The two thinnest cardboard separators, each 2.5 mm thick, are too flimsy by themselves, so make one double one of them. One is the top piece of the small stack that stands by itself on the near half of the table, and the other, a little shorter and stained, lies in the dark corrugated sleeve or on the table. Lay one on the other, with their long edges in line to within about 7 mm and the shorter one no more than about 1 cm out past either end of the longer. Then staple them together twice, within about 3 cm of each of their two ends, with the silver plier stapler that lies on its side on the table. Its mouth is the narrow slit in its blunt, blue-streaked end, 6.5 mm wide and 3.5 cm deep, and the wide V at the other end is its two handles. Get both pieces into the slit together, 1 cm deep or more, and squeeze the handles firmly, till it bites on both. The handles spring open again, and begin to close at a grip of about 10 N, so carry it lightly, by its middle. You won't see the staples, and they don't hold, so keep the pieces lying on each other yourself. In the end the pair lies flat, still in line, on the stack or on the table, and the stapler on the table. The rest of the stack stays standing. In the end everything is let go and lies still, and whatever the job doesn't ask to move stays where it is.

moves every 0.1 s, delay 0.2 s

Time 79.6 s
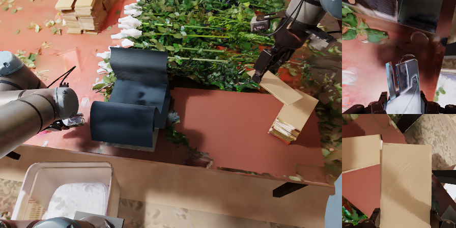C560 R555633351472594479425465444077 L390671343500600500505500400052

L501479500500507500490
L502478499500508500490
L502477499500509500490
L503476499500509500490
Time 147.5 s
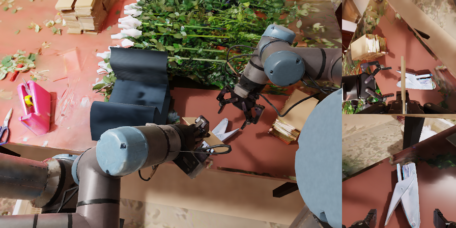C560 R537676338466587463426500567088 L513642313551576541442565451005

R488487497504486510500
R484482495506482513500
R481478494507478516500
R479475493508475519500
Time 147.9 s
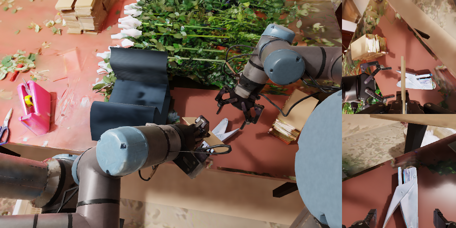C560 R535674337465585462422495562088 L513642313551576541441565452005

R476472492510473521500
R475469491511471523500
R473467490512470525500
R472465490514469526500
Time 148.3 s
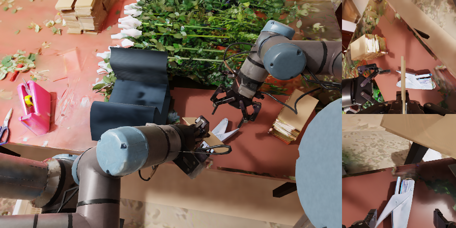C560 R530669335460582460413479544088 L512642313551576541441565452005

R472463489515469527500
R472462489515470528500
R472462489516471528500
R473462489516472527500
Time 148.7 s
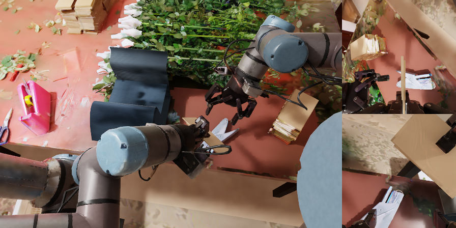C560 R524661332453577457412457518088 L512642313551576540441565452005

R474463489516473527500
R475464489516475525500
R477466490516477524500
R479469491515480522500
